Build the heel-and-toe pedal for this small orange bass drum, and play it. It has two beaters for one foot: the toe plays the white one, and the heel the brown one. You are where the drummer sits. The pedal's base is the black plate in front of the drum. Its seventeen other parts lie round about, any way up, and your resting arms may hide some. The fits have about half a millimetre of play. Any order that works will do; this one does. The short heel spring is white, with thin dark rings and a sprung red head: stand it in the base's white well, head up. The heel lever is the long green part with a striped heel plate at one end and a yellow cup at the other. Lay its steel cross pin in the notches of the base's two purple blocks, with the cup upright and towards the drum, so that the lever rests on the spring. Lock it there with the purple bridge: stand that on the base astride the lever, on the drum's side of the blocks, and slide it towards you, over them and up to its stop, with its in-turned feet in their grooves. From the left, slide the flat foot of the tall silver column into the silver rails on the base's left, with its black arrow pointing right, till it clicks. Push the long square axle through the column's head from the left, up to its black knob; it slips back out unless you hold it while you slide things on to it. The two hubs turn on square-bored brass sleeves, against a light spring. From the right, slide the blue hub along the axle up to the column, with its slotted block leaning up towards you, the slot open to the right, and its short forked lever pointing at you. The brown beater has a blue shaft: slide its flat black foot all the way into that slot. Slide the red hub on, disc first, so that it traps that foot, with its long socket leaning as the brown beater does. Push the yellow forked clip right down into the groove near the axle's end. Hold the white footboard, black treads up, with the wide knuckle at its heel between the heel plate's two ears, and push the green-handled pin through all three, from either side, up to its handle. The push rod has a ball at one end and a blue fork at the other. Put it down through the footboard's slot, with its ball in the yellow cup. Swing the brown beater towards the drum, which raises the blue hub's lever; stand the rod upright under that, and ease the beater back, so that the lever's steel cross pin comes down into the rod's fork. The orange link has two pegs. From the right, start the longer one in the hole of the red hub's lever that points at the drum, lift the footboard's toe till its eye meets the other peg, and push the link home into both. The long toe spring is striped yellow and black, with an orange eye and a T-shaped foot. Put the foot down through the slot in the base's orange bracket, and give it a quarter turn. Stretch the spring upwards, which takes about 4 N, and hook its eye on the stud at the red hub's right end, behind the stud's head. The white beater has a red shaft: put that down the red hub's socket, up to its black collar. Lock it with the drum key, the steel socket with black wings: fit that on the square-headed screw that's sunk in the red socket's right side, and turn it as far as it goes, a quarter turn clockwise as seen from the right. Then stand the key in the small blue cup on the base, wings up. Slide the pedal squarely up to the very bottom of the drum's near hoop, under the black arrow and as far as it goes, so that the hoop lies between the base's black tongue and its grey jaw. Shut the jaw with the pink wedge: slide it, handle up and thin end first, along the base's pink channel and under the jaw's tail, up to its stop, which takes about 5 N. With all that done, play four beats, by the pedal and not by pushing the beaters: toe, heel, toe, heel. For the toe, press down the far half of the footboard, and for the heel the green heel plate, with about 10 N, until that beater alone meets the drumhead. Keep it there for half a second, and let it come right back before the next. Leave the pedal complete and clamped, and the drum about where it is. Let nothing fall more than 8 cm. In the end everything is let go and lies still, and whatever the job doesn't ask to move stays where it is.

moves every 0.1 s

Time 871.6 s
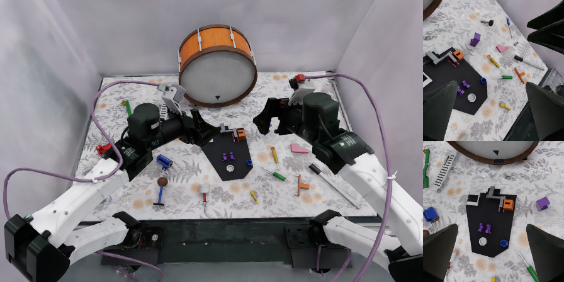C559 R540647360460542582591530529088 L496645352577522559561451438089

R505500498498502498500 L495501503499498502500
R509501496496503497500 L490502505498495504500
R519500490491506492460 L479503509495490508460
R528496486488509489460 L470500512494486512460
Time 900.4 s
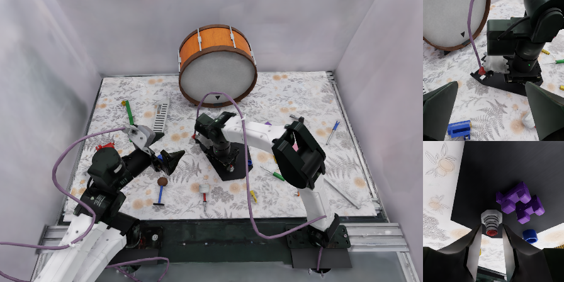C559 R513708346502600503562496578025 L469651342567508573574500432088

R503499498
R503499498
R502499498
R502499498
R502499498
R502499499
hold
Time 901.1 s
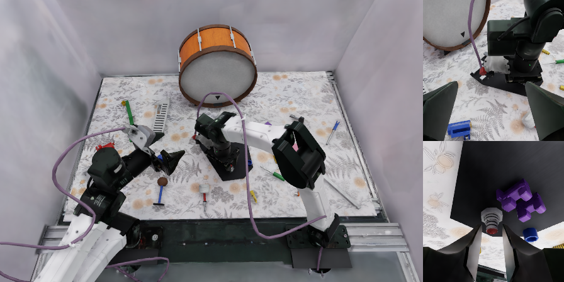C559 R514708345503600502562497578025 L469651342567508573574500432088

hold
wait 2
R499496501 L497501508499497500500
R499493501 L493503515497494500500
R499486501 L488506528494489501460
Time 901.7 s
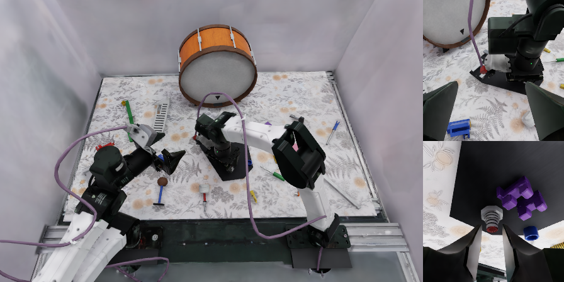C559 R514708345504600501562497578025 L470653343567512574574498433082

R497480501 L482504538493485501460
R496477502 L480497539495483500463
R496475504502501503500 L477489541498482499490
R498473504502502504500 L475484542501482498494
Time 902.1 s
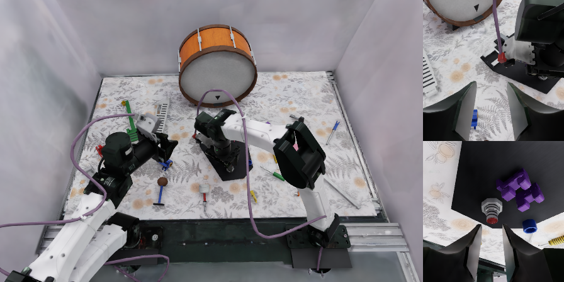C559 R514705345505600500562497578025 L465662353555526579583494444040

R498471505502503505500 L474485543501481498500
R499467508504504510500 L472487544501481498500
R501464511506506514500 L472488543501481498500
R502461513507506517500 L470491543501481499500
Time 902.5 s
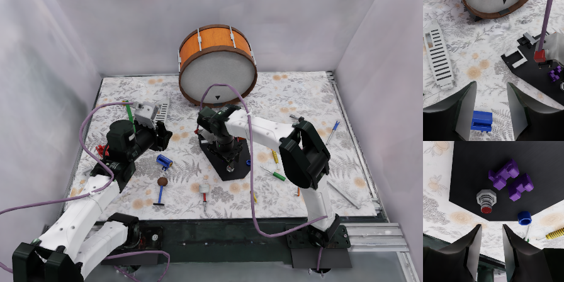C559 R516701346503600501564497577025 L459667363543534584590492457040

R503463512508507520500 L468491542502481499500
R501468512508506521500 L467492542502481499500
R500472512508506521500 L466494542501481499500
R495477511507504517500 L474488533503485499500
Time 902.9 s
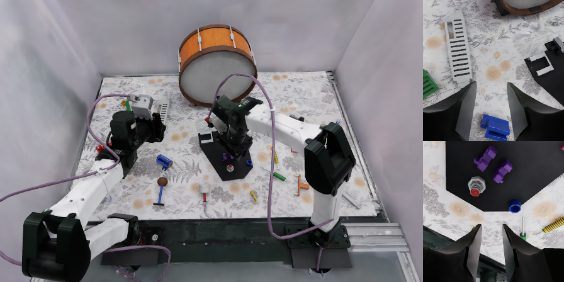C559 R521693349489599507571503571025 L450674374527542587596491474040

R495476512509503518500 L473489532504485499500
R496475511509503519500 L471491532504485500500
R500473511510504520500 L465497536502483500500
R496473512510503518500 L471494531503486500500
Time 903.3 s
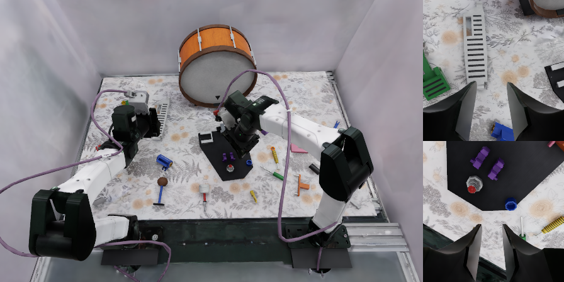C559 R524689350478597512574508567025 L443679381516548587599492486040

R496471514512503518500 L470495529503485500500
R496472512512502519500 L469495529504485500500
R500472510512503520500 L464500533503483500500
R497473510511502518500 L469497528504486500500
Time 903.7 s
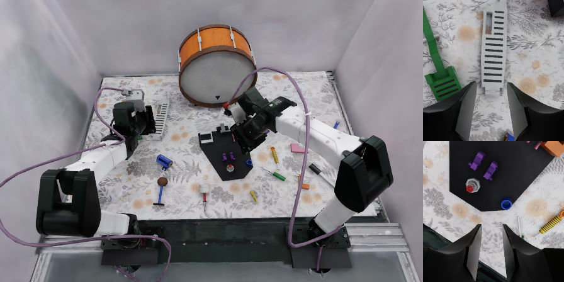C559 R527684352468593520576512564025 L436686386505553585600493498040

R498471513513502518500 L468498526503486501500
R497471512514501518500 L467498526504485501500
R501471510514502519500 L462503529503484502500
R498472509513501517500 L468500524504486501500
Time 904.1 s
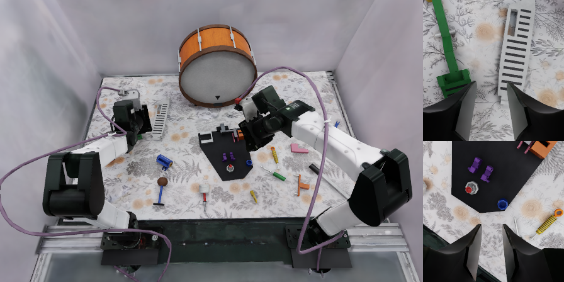C559 R530680353459587528577516562025 L428693390495557582599496509040

R499468512515501518500 L467502522503486501500
R500468511516500518500 L466502522504485502500
R502469509516500519500 L462504524503484502500
R507463508520501521500 L460510522502484502500
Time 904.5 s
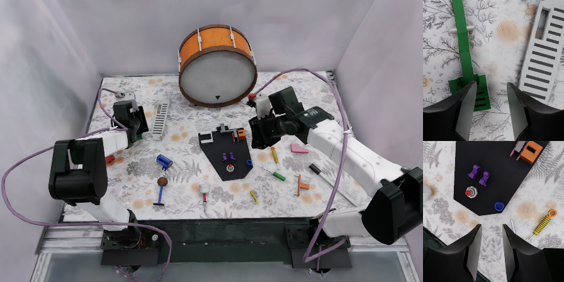C559 R533676353452580536577519561025 L422699393486560579598498519040

R509458508525501522500 L460511519502484502500
R511456505528500523500 L466503518504487502500
R511453504530500522500 L473496516505489502500
R511454502532499521500 L481488515506492502500
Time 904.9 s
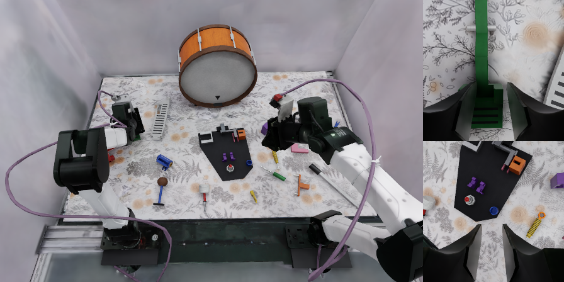C559 R542668352443561554578520559025 L414707395477563574596500529040

R511456500532498519500 L485487512506494501500
R509459497532497516500 L487487511505495501500
R507461497531496514500 L488488510505495501500
R503465498528495511500 L489488510505495501500
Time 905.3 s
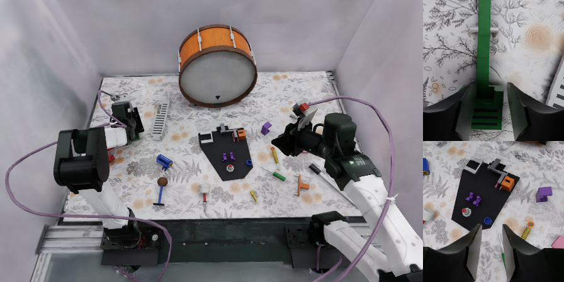C559 R548662349438539568578516561025 L413707396476562574595501530040

R502469498525495509500 L489487510505495501500
R501472498523495506500 L490488510505496501500
R500475497521496505500 L493490508504497500500
R500477496519496504500 L496494504
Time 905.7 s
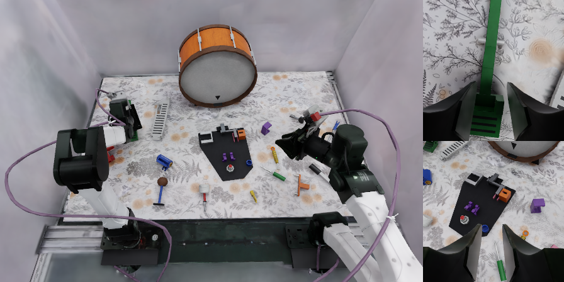C559 R550659347436526573577511563025 L411704398473559576594500534040

R500478497518496504500
R501479497518497503500
R501480496518497503500
R499481496516497502500
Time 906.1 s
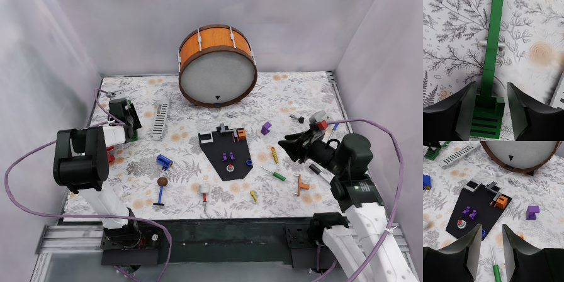C559 R552657346436517575576506564025 L410703398473559576594500534040

R498482499513497502500
R497484501510497501500
R497486501508497501500
R497487501508497501500
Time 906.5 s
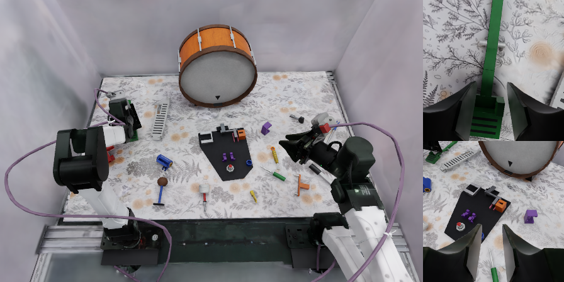C559 R552655345435513575576504565025 L410703398473559576594500534040

R497488501507497501500
R497489501507498501500
R498491501505499501500
R499494500504499500500
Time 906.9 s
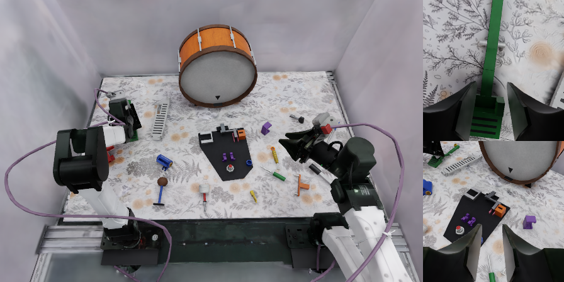C559 R551653346434509574575501566025 L410703398473559576594500534040

R500496500
hold
hold
hold
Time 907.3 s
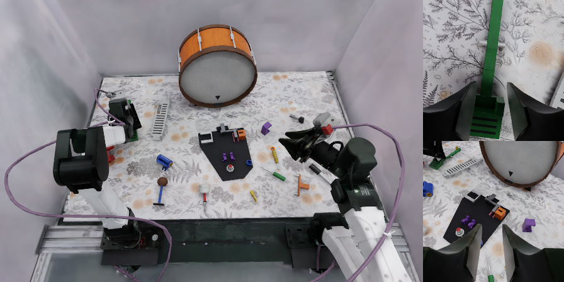C559 R551652346433508574574500567025 L410703398473559576594500534040

hold
L500502501
L499502502500501500500
L498504504500502500500
L497505507500503501500
L497505507500503501500
L497503510501504501500
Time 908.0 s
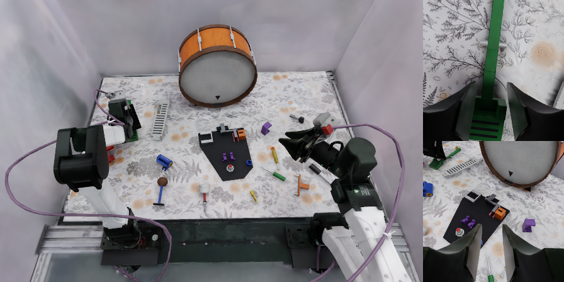C559 R551652346433508574574500567025 L410705399473559576594499533040

L497504510501505501500
L497503510501505502500
L497504511501505502500
L498504511501505502500
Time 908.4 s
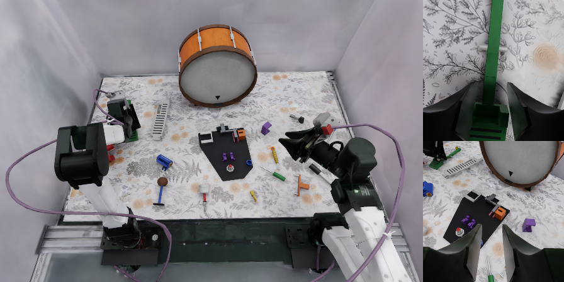C559 R551652346433508574574500567025 L409706401475559577595499531040

L498503510500505502500
L497503510500505502500
L497503510501505502500
L497503510501505502500
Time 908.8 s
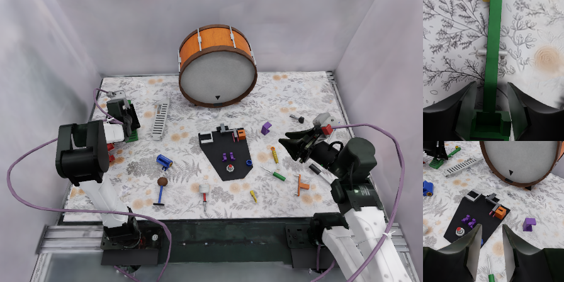C559 R551652345433508574574500567025 L408708402477559577596500528040

L497503511501505502500
L497503511501506502500
L498502511501505501500
L498501509501505501500
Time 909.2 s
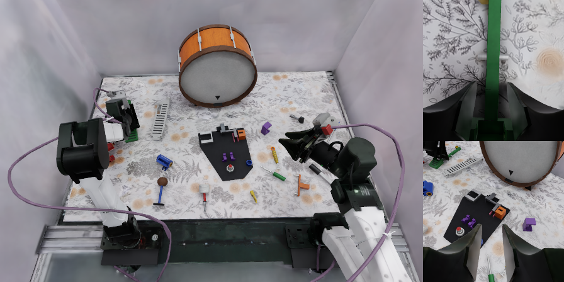C559 R551652345433508574574500567025 L407709404480559578597500525040

L498500509501504501500
L499500508501504502500
L499499507502503502500
L499499506502503502500
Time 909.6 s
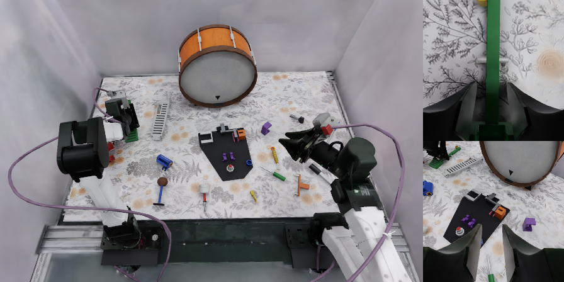C559 R551652346433508574574500567025 L407710405481559578597500524040

L499499505
L499499505
L499499504
L500499503
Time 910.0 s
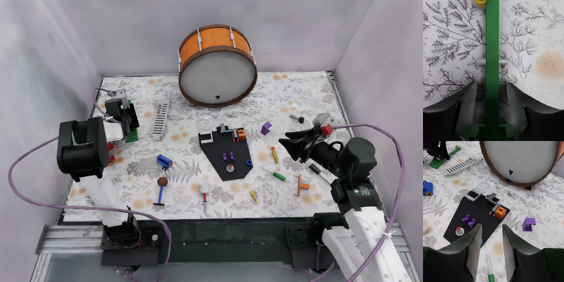C559 R551652346433508574574500567025 L407710405481559579597501523040

L500499503
L500499502
hold
hold
